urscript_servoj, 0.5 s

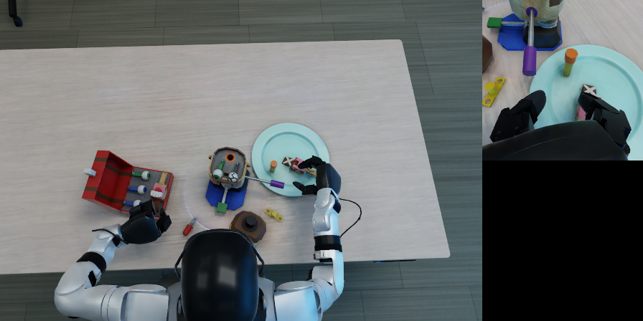R joints -20 -35 -3 11 -11 23 4, 339 -208 76, 28 68 -67, 95 -30 10, 40, tips -10 58 131, -12 105 130, -47 40 57. L joints -20 66 -53 15 93 18 73, 244 202 67, 78 -9 -62, -11 -99 1, 32, tips 4 63 123, 3 104 129, 45 46 56. Camera 28 -32 1064, 34 -1 -94, -1 -100 1
servoj([-0.3480, -0.6125, -0.0456, 0.1958, -0.1970, 0.3998, 0.0670]) # right
rq_move(150) # right
set_thumb([-0.010, 0.058, 0.131]) # right
set_index([-0.012, 0.105, 0.130]) # right
set_middle([-0.047, 0.040, 0.057]) # right
servoj([-0.3471, 1.1482, -0.9312, 0.2590, 1.6267, 0.3223, 1.2783]) # left
rq_move(169) # left
set_thumb([0.004, 0.063, 0.123]) # left
set_index([0.003, 0.104, 0.129]) # left
set_middle([0.045, 0.046, 0.056]) # left

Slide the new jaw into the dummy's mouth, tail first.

servoj([-0.2028, -0.5352, -0.1665, 0.3586, -0.0113, -0.1419, 0.1012]) # right
rq_move(174) # right
set_thumb([-0.010, 0.061, 0.131]) # right
set_index([-0.012, 0.103, 0.130]) # right
servoj([-0.3403, 1.1525, -0.9984, 0.2685, 1.6172, 0.4372, 1.3264]) # left
rq_move(183) # left
set_thumb([0.003, 0.064, 0.123]) # left
